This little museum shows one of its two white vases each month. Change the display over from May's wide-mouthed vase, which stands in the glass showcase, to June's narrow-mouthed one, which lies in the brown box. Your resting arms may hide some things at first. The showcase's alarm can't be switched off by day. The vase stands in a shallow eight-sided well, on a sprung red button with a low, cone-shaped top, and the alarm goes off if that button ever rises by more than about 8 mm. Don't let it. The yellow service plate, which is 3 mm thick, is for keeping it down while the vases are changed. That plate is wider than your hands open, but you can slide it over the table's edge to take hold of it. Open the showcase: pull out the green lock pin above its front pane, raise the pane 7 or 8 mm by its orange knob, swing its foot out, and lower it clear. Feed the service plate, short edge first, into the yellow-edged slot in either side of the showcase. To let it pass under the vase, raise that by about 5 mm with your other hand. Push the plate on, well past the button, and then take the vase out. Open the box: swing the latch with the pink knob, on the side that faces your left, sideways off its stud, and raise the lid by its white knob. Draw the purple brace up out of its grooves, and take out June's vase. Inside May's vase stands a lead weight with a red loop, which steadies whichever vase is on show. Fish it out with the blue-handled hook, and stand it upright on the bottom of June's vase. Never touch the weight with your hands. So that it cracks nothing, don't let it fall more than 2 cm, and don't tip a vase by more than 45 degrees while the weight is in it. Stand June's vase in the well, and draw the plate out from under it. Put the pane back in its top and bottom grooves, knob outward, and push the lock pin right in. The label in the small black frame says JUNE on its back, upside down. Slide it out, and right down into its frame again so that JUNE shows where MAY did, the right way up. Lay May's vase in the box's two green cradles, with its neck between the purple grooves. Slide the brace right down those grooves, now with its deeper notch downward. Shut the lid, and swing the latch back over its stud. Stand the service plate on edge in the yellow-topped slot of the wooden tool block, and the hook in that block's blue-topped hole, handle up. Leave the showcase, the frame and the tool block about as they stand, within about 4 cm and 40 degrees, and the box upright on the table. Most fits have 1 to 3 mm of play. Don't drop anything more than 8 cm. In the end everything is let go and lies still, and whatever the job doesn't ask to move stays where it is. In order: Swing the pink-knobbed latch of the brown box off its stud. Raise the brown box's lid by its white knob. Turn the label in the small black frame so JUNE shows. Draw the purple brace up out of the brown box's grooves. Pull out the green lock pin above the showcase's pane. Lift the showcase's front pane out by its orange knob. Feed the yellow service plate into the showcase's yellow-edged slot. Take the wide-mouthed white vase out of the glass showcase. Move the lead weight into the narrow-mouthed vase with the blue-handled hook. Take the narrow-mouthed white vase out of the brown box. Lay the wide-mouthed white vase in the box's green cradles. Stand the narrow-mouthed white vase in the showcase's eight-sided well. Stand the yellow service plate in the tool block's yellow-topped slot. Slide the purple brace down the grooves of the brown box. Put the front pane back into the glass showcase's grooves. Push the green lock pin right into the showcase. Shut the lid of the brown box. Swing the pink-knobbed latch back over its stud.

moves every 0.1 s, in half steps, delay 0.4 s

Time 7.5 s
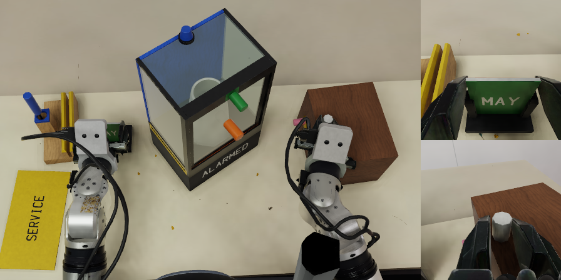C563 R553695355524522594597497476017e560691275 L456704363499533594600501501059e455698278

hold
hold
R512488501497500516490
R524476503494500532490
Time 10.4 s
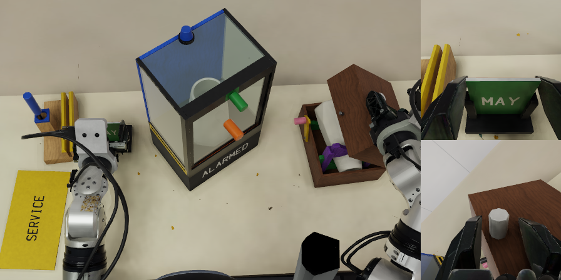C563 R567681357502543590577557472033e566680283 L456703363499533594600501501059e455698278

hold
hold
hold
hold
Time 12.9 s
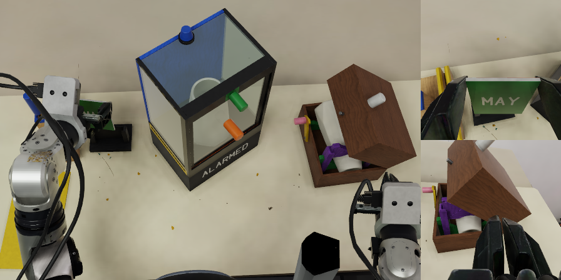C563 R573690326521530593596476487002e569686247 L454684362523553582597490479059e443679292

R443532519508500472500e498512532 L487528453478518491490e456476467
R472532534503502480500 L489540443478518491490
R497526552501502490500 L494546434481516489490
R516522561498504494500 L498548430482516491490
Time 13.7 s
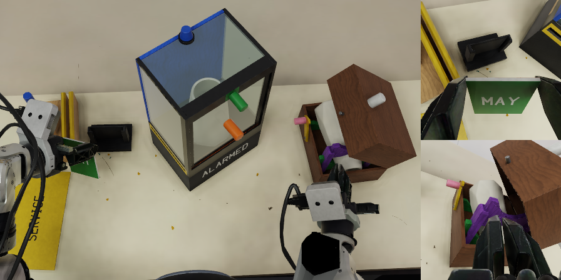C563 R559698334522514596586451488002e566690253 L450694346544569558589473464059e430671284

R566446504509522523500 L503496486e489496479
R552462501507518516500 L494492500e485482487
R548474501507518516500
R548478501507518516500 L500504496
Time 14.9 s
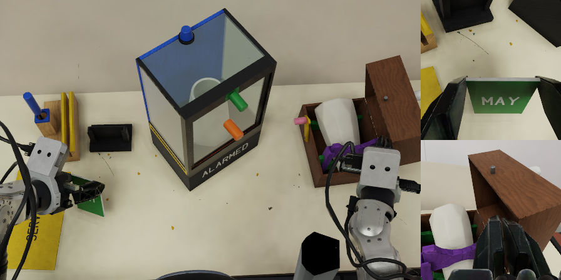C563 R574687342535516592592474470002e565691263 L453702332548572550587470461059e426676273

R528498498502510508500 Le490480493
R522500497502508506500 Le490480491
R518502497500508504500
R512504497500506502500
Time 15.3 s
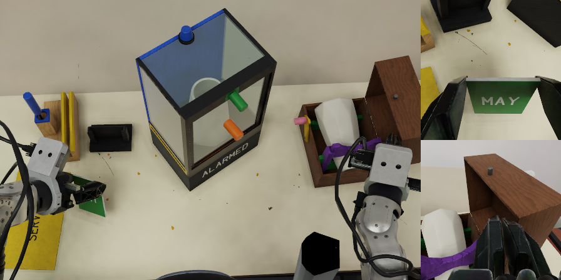C563 R578686343538516591591479465002e565691264 L453702332548572550587469461059e425674272

R512504497 L496500502
R512504497 L496500502
R510504497
R508504496
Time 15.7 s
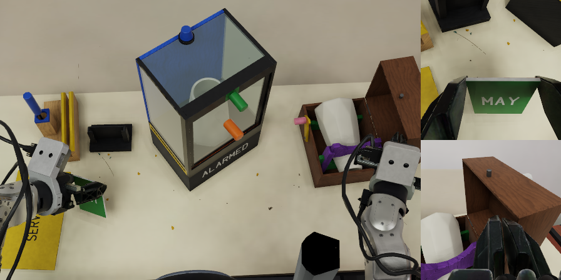C563 R580686343539517590591482463002e565691264 L453702332549572550586469461059e424672271

R506502496
R506502496
R504502498
hold
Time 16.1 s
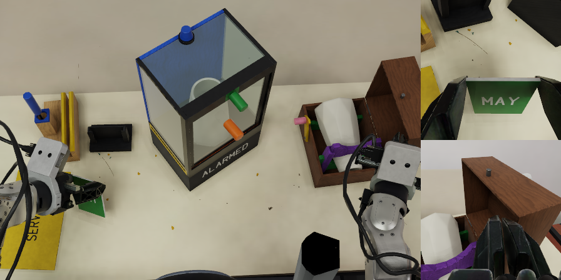C563 R580686343540517590591483463002e565691265 L453703332548572550587469461059e423672271

hold
hold
hold
R473498486498496500500
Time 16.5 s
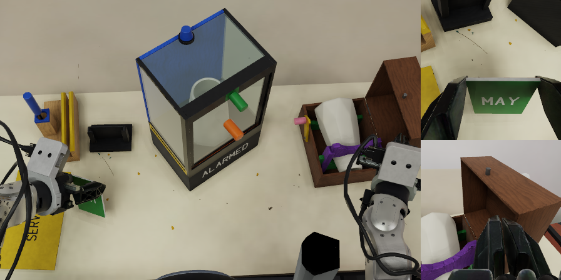C563 R581686342541517589591483461002e564691264 L453703332548572550587469461059e423672271

R445494475498492500500
R424490468498488502500
R413488485496476504500
R406492501492466506500
R421496509494468504500
R422500505492468502500
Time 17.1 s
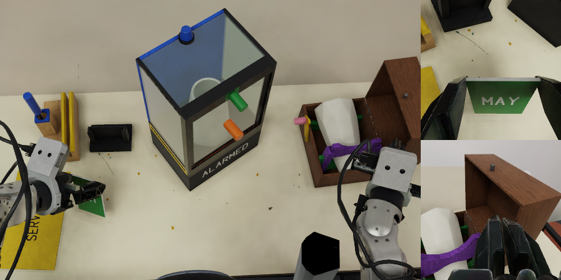C563 R579686340542518589590482461002e564692264 L453703332548572550587469461059e423672271

R414502503490464501500
R420500503490468501500
R418506497490468499523e507488520
R412508493488466499523e509486521
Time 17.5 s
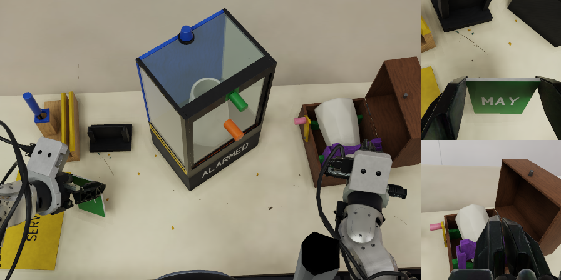C563 R565684339528521594595483475002e562693267 L453702332548572550587469461059e423672271

R412508491490464499513
R411508487490466499500
R411512481488468495500
R411510481488468495500e496488532
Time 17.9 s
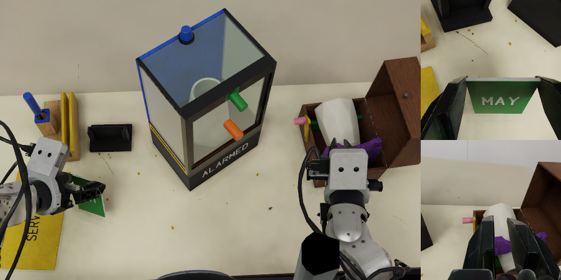C563 R553684339513526596598482492017e561692271 L453702332548572550587469461059e423672271

R411518475486468493500e504484526
R410522471484468493500
R404522468484468497500
R433518474486476497500
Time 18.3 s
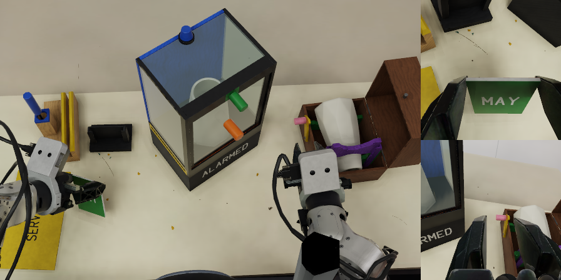C563 R540684337497530595598480509024e560691276 L453702332548572550587469461059e423672271

R437522472486478497500e511478519
R430522468486478497500e511472525
R416524463484474497500
R434520470486480499500
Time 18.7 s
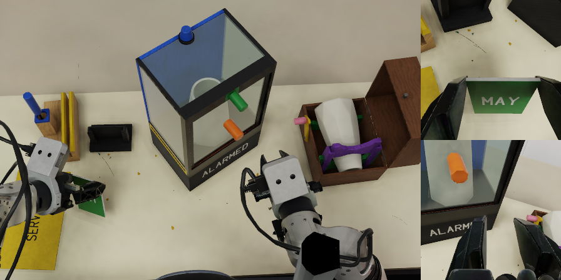C563 R527686333484536592594477526024e560688281 L453702332548572550587469461059e423672271

R440524470484482499500
R436528468482482499500e482486529
R420530461480478501500e476484535
R448526471484486499500
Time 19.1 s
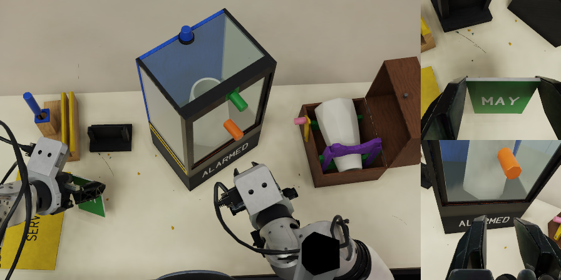C563 R517688328475542587589476538024e560685286 L453702332548572550587469461059e423672271

R444528471482486503500
R436528470482484507500
R422530467479480509500e463502520
R449522479488488505500e483492515
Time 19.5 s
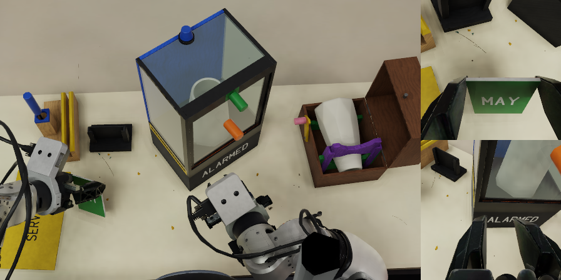C563 R507690324468547582585477547024e557683290 L453702332548572550587469461059e423672271

R447522483487488511500
R433526480481484519500
R433524484481486519500
R434524490483484523500
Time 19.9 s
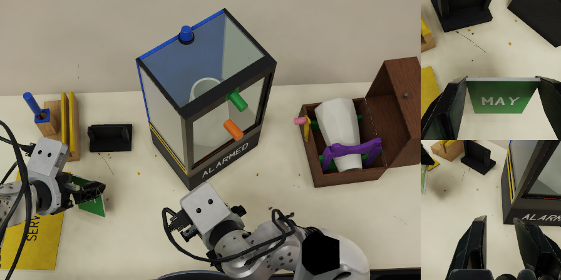C563 R496695318458555573581486557024e550684293 L453702332548572550587469461059e423672271

R430524494482482531500
R428522500482482537500
R434516506484484537500
R456506505491488525500
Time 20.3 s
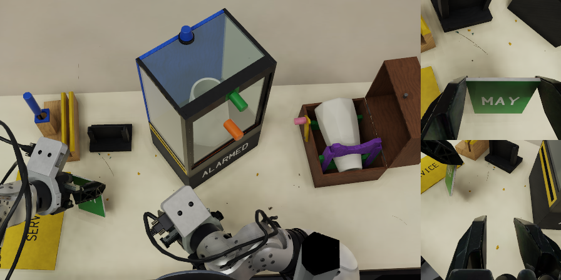C563 R486700315448557564577499564024e547686293 L453702332548572550587469461059e423672271

R462502506493490526500
R462502504492488528500
R462504506492490528500
R472498504497492520500
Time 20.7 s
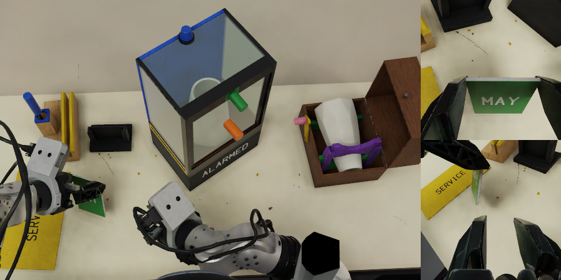C563 R475705315433552552570520569024e545690289 L453702332548572550587469461059e423672271

R476494503497492518500
R478494501497492516500
R476496501495492518500
R476496501497492518500
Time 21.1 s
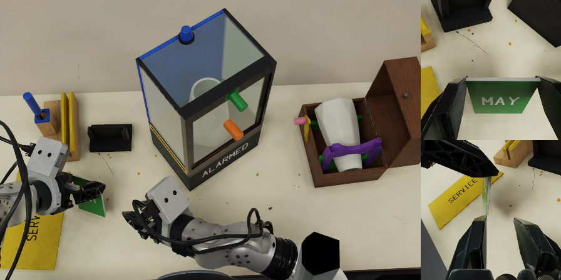C563 R469707316424545547563532571024e544692287 L453702332548572550587469461059e423672271

R478496501497492518500
R478494501497492516500
R482492499497494512500
R488492497500496508500
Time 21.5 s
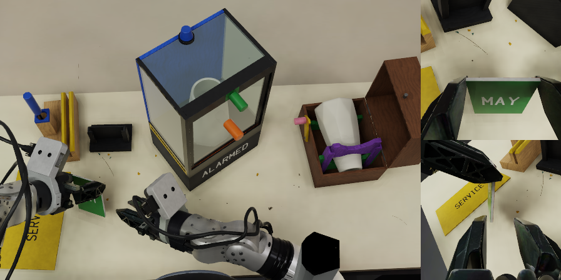C563 R466707317419540544558539571024e543692287 L453702332548572550587469461059e423672271

R490488495500496506500
R490488493500496506500
R490490491500496504500
R490488491500496504500
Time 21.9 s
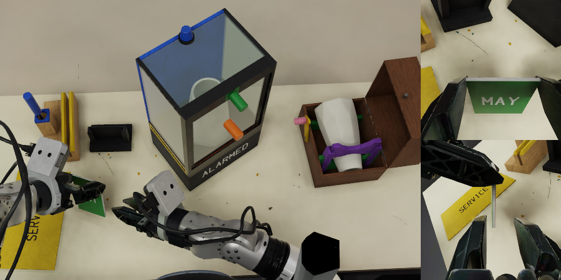C563 R464708318416536541554544572024e542693286 L453702332548572550587469461059e423672271

R492490494
R494492496
R496494496
R498496498
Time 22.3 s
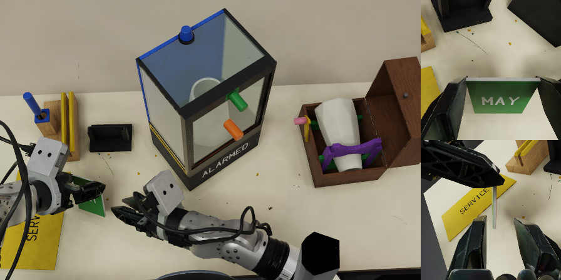C563 R463708318416535541554544572024e542693286 L453702332548572550587469461059e423672271

hold
hold
hold
hold
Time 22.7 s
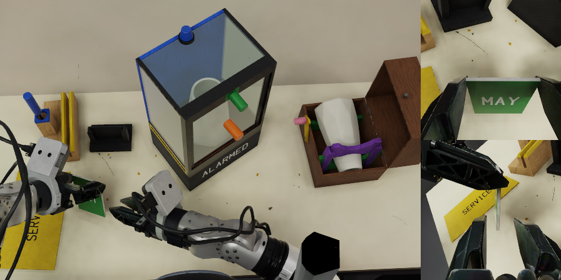C563 R463707318415534541553544573024e542693286 L453702332548572550587469461059e423672271

R482508507
R467514514
R473518516
R481520521
R479518517
R477518517
